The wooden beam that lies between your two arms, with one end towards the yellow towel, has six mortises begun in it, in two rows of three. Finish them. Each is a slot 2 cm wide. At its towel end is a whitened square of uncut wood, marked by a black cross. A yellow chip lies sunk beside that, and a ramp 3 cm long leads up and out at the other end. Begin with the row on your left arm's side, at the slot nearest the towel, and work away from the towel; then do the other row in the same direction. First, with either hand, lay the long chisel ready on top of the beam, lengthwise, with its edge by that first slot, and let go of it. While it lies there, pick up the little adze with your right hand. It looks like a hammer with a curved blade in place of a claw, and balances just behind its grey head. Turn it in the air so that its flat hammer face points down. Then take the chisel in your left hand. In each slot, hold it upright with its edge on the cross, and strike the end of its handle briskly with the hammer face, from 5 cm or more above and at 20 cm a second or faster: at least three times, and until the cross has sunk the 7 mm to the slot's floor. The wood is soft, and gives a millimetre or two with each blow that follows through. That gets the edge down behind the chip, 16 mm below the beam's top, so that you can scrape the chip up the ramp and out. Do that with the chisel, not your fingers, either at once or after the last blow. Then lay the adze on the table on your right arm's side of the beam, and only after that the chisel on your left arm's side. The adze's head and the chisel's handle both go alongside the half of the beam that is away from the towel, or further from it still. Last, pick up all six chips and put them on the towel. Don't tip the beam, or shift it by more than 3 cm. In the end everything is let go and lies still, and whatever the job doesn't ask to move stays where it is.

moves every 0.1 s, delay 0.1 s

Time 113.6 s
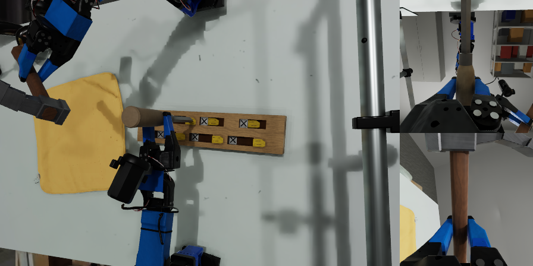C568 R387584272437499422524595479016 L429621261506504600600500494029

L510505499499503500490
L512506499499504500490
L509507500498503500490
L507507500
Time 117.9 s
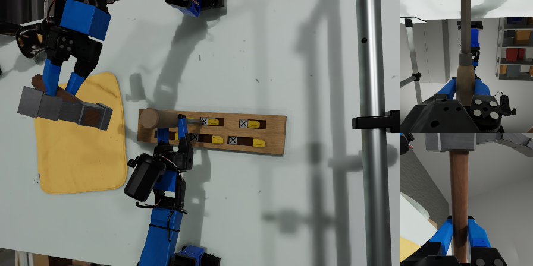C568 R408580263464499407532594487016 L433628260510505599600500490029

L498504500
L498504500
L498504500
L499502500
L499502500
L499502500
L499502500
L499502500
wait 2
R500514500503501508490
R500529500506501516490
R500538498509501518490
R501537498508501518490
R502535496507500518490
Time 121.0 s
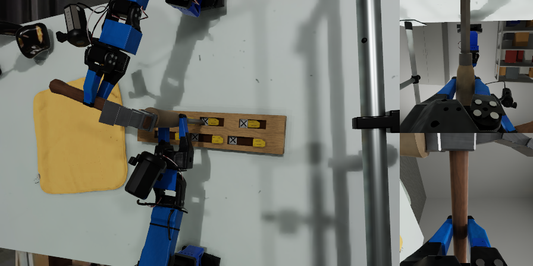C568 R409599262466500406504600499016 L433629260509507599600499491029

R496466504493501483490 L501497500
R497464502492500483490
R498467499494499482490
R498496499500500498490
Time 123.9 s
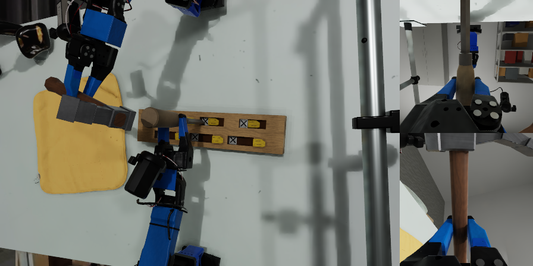C568 R408593263464500407515599494016 L433630260509508599600499491029

R503533496506500518490
R504534492507499518490
R501509499503500504490
R498494505503501489490
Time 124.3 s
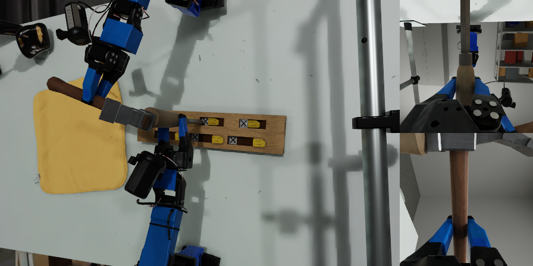C568 R409597263465491407493599493016 L433630260509508599600499491029

R497481504499500483490
R497470503494500482490
R498462503491500483490
R499465501492499483490
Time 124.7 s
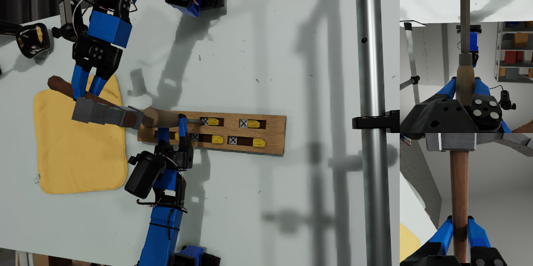C568 R408589263464499407520598492016 L433630260509508599600499491029

R500495500499500498490
R500524500504501513490
R501539498508501518490
R502538498508500518490
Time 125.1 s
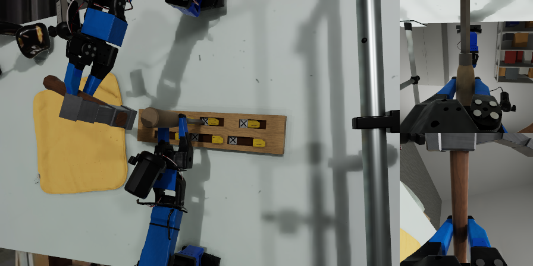C568 R408595262464500407511599496016 L433630260509508599600499491029

R504532496506499518490
R504533492507499518490
R501512498504500501490
R497497504504500484490
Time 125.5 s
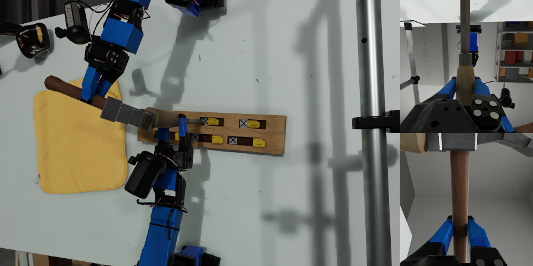C568 R409597263465489407491599492016 L433630260509508599600499491029

R497483504500500481490
R497471503495500482490
R499460503490500483490
R500463500492499482490
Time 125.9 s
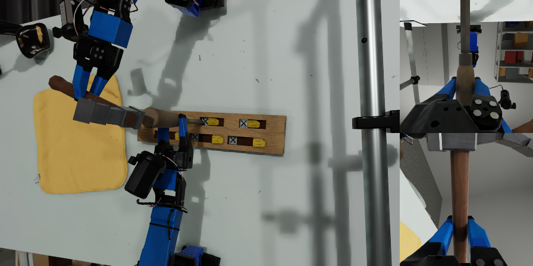C568 R408589264464499407520598492016 L433630260509508599600499491029

R500479499495499490490
R500493500
hold
hold
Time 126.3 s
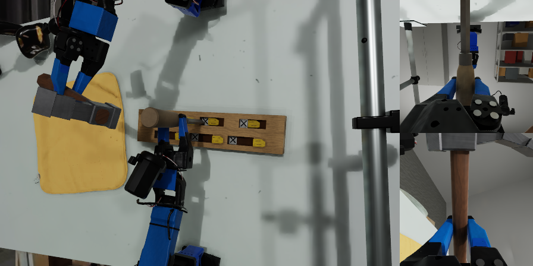C568 R408584264464498407528595487016 L433630260509508599600499491029

L504495500503501500490
L508489500506503500490
L507491499504502500490
L504494499503501500490
L504495500
L505494500503502500490
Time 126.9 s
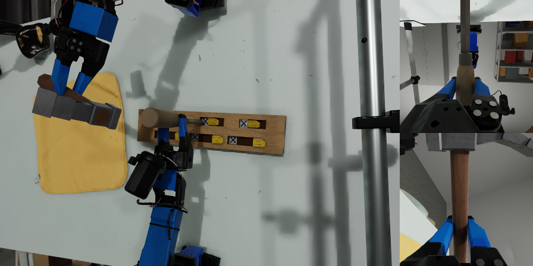C568 R408584263464498407528595487016 L433630260509508599600499491029

L505494499503502500490
L505494499503502500490
L504494500
L503495500
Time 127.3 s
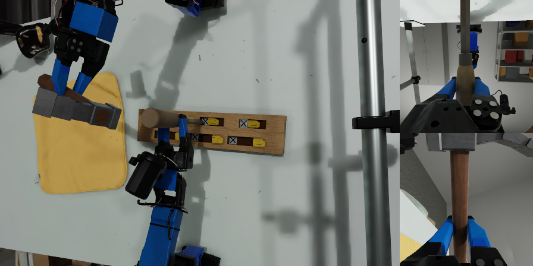C568 R408584263464498407528595487016 L433630260510508599600500490029

L502496500
L499496500
L499497500
L500498500
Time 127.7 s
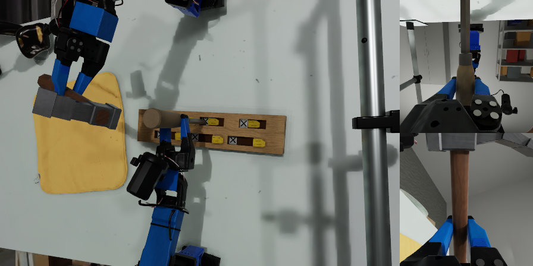C568 R408584263464498407528595487016 L434629260510507599599500490029

hold
L499498500
hold
L503502501499501500490
L506505501
L511505501499503500490
L515503500499505500490
L516498498500505500490
L515494496501505499490
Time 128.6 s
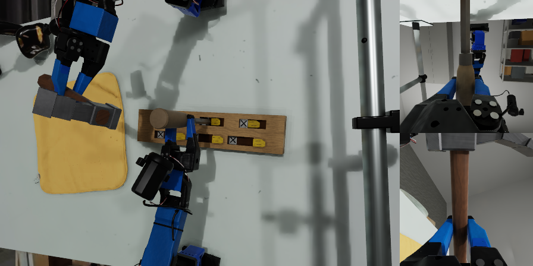C568 R408584263464498407528595487016 L438630260515506599599500485029

L513492496501504499490
L516491495501505500490
L513494496501504500490
L513493496502504499490
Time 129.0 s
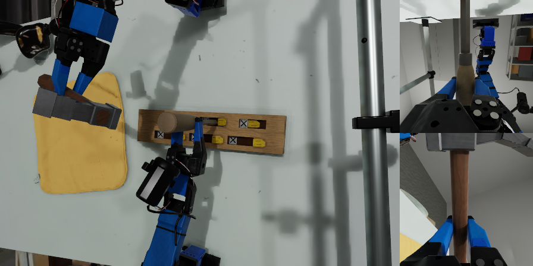C568 R408584263464498407528595487016 L443627258521504598598500479029

L508489495502503499490
L503485494503501499490
L510489499500503500490
L521495503496506501490
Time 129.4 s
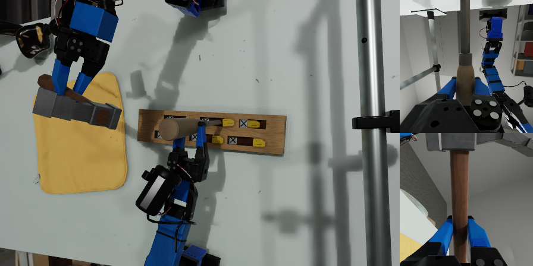C568 R408584263464498407528595487016 L446622257525500597597501475029

L517499503497505500490
L513501503497504501490
L514502504496504502490
L516501502497505501490
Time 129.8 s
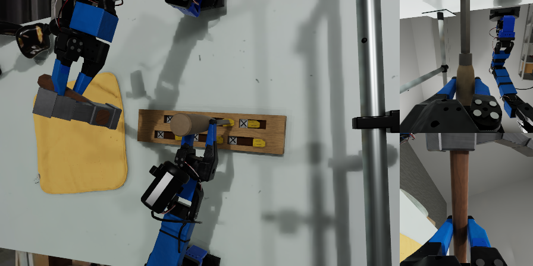C568 R408584263464498407528595487016 L454620258532504595595501468029

L510501501498503501490
L507504501498502501490
L508506501498502501490
L509507500498503501490
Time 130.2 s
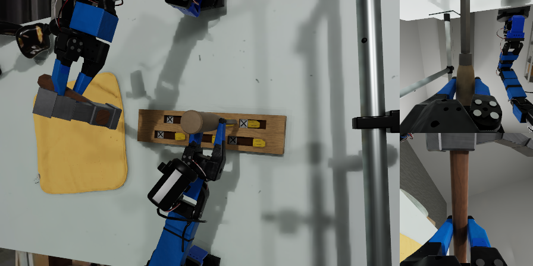C568 R408584263464498407528595487016 L458621258536505593593501464029

L508505500
L507504500500502500490
L508504500
L507503500500502500490
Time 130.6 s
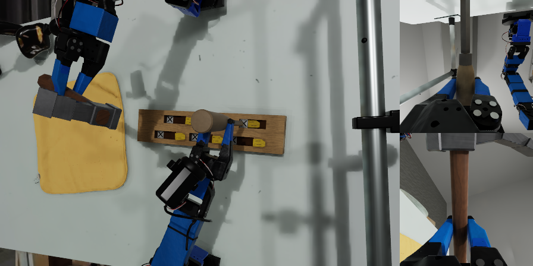C568 R408584263464498407528595487016 L460623258538506592592501462029

L504503501
hold
hold
hold
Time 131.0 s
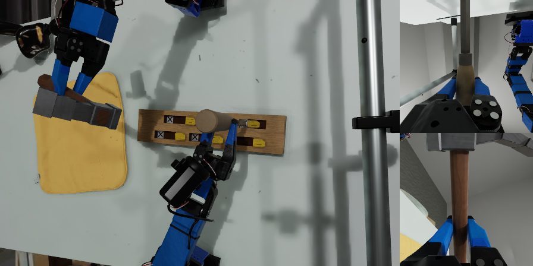C568 R408584263464498407528595487016 L461623258539506592592500461029

hold
R512498495500495499490 L497503501499499500490
R524496489500489499490 L494505501
R530494487500486499490 L492507501500498500490
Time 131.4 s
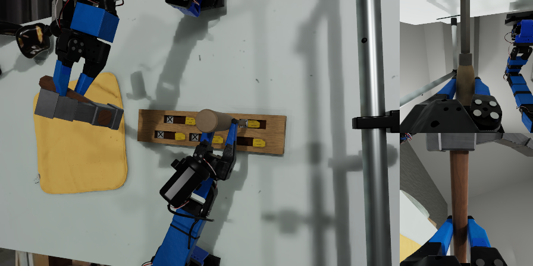C568 R412584261470499405530595490016 L461623258539506592592501461029

R530493487500487499490 L492509501499497501490
R529493488500487499490 L490508502499497501490
R525494489499489499490 L489506502499497500490
R517496492499493499490 L491505502
